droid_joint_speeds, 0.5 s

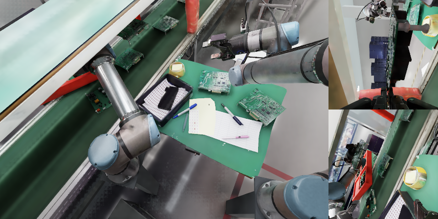R joints -63 -112 -117 11 137 222, 518 25 225, 12 90 -42, 26 -44 -86, 88. L joints -46 -163 -37 26 -28 -96, 716 499 238, 29 -95 -5, -3 4 -100, 5. Camera -115 -1 750, 49 23 -84, 24 -96 -12

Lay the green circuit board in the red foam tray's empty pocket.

[0.00, 0.00, 0.00, 0.00, 0.00, 0.00, 0.00, 0.35, 0.07, -0.09, 0.12, 0.23, -0.35, 1.00]
